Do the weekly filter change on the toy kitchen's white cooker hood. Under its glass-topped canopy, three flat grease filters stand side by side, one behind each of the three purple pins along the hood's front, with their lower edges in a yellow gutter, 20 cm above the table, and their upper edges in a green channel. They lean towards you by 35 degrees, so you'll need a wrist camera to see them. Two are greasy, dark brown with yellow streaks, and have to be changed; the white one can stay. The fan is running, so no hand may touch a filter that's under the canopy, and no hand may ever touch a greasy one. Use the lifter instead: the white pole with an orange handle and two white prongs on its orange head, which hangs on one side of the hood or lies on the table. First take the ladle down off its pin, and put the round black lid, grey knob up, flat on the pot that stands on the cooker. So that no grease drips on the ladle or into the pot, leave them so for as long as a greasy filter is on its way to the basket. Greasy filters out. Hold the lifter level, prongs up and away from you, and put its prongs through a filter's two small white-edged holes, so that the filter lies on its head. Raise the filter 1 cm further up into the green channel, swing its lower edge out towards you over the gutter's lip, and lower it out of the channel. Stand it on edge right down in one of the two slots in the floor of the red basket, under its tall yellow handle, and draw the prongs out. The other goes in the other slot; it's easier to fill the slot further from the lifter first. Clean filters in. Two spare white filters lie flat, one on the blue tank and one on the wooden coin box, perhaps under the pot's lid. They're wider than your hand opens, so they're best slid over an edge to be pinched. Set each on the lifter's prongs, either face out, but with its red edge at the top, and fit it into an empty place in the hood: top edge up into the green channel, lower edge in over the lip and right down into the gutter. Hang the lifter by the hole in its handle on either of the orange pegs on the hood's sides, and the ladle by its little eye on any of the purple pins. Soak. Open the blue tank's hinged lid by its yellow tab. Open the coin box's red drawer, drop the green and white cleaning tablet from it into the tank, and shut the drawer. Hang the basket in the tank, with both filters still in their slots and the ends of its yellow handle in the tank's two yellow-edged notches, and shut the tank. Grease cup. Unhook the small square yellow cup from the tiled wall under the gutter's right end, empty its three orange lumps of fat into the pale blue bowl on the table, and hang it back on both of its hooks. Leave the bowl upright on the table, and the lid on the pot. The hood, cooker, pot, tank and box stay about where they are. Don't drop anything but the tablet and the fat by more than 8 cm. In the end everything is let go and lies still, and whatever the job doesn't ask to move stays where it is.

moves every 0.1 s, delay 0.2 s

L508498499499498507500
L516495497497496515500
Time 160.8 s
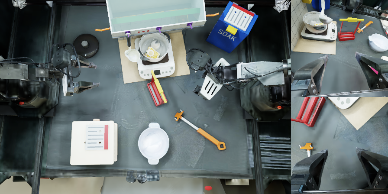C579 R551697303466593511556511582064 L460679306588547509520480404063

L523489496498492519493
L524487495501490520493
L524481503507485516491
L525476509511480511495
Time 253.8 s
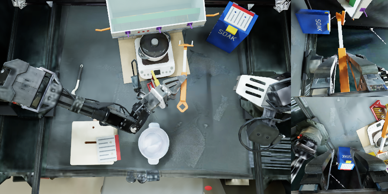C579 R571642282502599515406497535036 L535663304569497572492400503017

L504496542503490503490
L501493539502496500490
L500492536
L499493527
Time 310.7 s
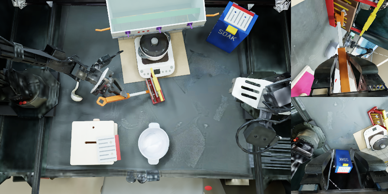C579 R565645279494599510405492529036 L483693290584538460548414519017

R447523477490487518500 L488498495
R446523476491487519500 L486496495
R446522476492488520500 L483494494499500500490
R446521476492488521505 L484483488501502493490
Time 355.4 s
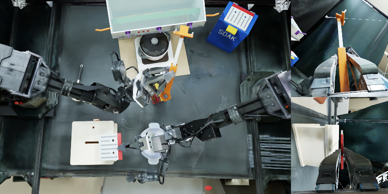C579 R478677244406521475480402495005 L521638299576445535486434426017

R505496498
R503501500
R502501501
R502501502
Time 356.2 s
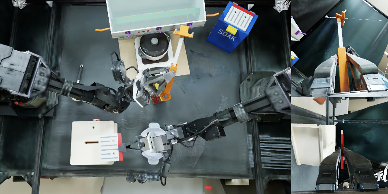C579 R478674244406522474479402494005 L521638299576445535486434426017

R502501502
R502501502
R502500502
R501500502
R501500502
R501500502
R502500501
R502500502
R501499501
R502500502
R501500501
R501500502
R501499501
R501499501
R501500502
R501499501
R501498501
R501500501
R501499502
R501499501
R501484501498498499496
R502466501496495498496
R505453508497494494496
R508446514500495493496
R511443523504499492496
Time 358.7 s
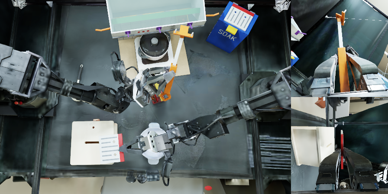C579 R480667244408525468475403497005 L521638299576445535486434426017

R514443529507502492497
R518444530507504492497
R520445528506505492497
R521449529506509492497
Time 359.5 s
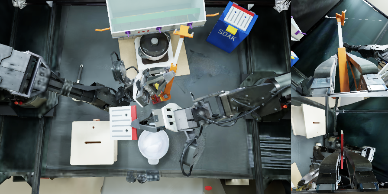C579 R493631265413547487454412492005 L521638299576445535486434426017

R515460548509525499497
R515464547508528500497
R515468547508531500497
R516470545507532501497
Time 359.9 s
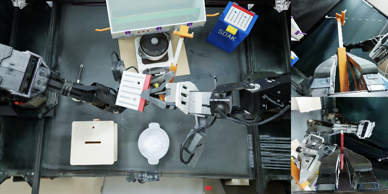C579 R500618282414549518451413500005 L521638299576445535486434426017

R515474542507532502497
R514477538506532504497
R514481534506533504497
R514484527507532505497
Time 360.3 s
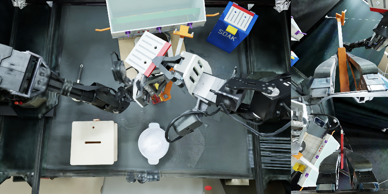C579 R507607298427544553456411514005 L521638299576445535486434426017

R514487524507532506497
R514489519508531508497
R514491516508531508497
R515493515509531509497
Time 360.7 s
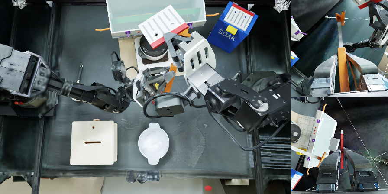C579 R513602309451536579471407524005 L521638299576445535486434426017

R517492516510532511497
R517494512511531512497
R516494510512530513497
R512505505510523509497
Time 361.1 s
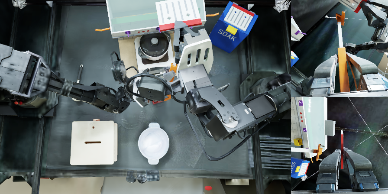C579 R519600313480523595493403522005 L521638299576445535486434426017

R508516502508517505497
R504519498505508502497
R501519494503503500497
R500516495
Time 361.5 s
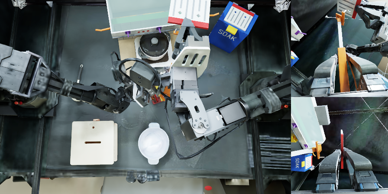C579 R523603315499515599506401515005 L521638299576445535486434426017

R499514495
R499509496
R500504496
R499502498
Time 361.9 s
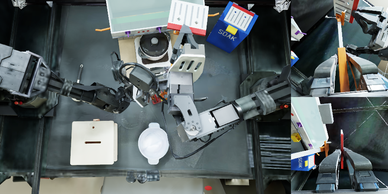C579 R523607314500515599506401515005 L521638299576445535486434426017

R499501499
R499502499
R499502499
R499502499
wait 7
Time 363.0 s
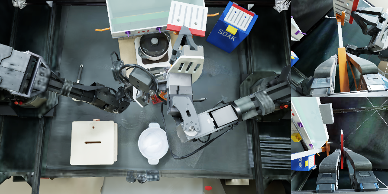C579 R522608314500514599506401514005 L521638299576445535486434426017

hold
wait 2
R499503496
R498505493499501499497
R498507492
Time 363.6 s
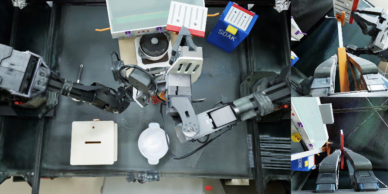C579 R522608314500513599506401513005 L521638299576445535486434426017

R499506494499502499497
R499505497
R500505498500501500497
R500504499500500500497
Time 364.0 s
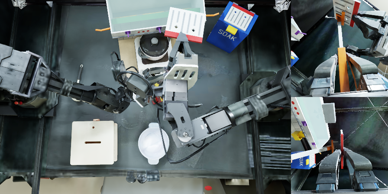C579 R521611311502513599503401513005 L521638299576445535486434426017

R500503499
hold
R501499502499500500497
R502496504498500501497
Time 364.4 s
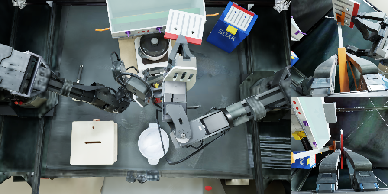C579 R521612311502512599503401512005 L521638299576445535486434426017

R502496504
R502496503
R502496504
R503496504
R503495504
R503496504
R503496504
R502496503
R502495502
R502496503
R503495503
R502496502
R502496502
R503495503
R503496503
R503496503
R502495502
R503496503
R502496503
R503495503
R502496502
R503496503
R503496503
R503496503
R503496503
R503497504
R503498506
R503499506
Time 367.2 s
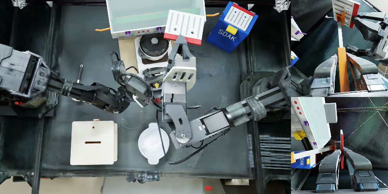C579 R521612311502513599503401513005 L521638299576445535486434426017

R504499507499501502497
R503500505
R503500503
R502501502
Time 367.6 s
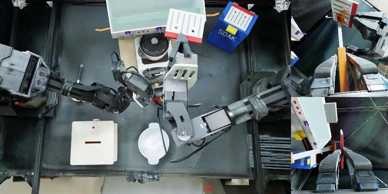C579 R522612312502514599504401514005 L521638299576445535486434426017

R502500502
R500500500
R499501499500500499497
hold
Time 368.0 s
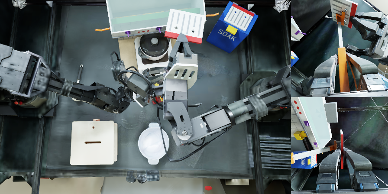C579 R522613312502514599504401514005 L521638299576445535486434426017

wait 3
R500503499500499500497
R501505498
R501505498
R501504497
R501505498
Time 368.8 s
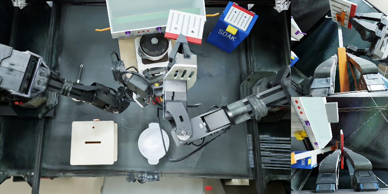C579 R522614312502514599503401514005 L521638299576445535486434426017

R502505498500499502497
R501503498
R502501498
R501500499
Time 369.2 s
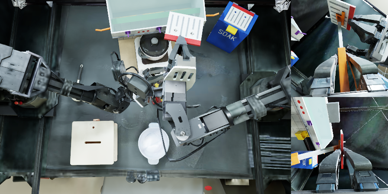C579 R522616312502514599504401514005 L521638299576445535486434426017

R500500500500500500497
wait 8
R500500500500500500521
R500500499500500500521
R500500500500500500515
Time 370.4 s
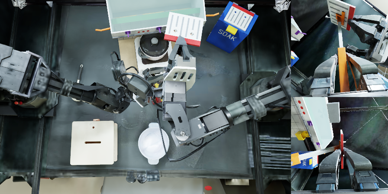C579 R522616312502514599504401514009 L521638299576445535486434426017

hold
hold
hold
hold
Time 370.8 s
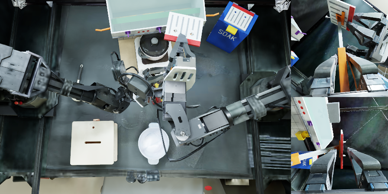C579 R522616312502514599504401514024 L521638299576445535486434426017

R500497488
R499495476
R501495466498499501500
R504496463497499501500
R523495479488501501505
R541495495480502502505
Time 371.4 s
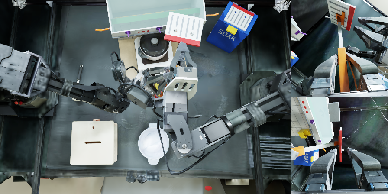C579 R522614303501516599505401516024 L521638299576445535486434426017

R553495517473506503500
R557499529470508503500
R553508539470512502500
R548514543472514501500
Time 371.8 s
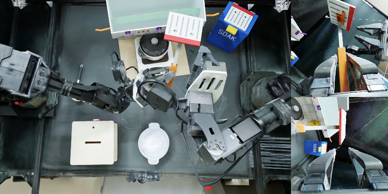C579 R538613304505544590508410543029 L521638299576445535486434426017

R543520544475516501500 L505505487497498502490
R540524543476517502500 L509509474493496504490
R536526542479518502500 L514516461487493507490
R533527540481519503500 L517522457482492509490
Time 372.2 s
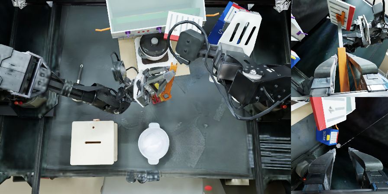C579 R554618320518570569521428567029 L522639298575447539490432428017

R529528539482518503500 L516524467477492508490
R527528537483518504500 L515526478473492508490
R526529536484517504500 L513525494470492504490
R524531535484516505500 L513526505469492502490
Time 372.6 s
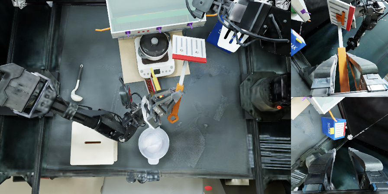C579 R565627334527584547541445573029 L528647285574467558503415447017

R521534535484514506500 L513523520468490498490
R520537536483513507500 L514521531468489496490
R518540537483511509500 L516518538470488493490
R516543538483509511500 L517518542471487492490
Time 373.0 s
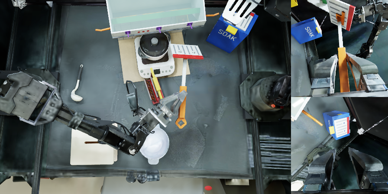C579 R573636347526593527558463572029 L531655290567492574506402483017

R508547539483503514500 L518512543476488491490
R501550539484498517500 L518505542481489490490
R495547532487495516500 L511500542490492493490
R492544525489494515500 L504496540496496496490
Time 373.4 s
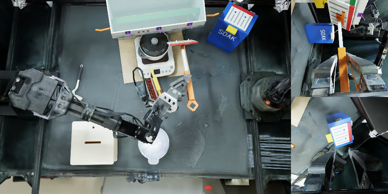C579 R577650361512599508566486574029 L537661305554509583496401513017

R492538514493495510500 L501495537
R495534506495497505500 L499494536
R497522501497499503500 L498490533
R498513499497499501500 L497489530
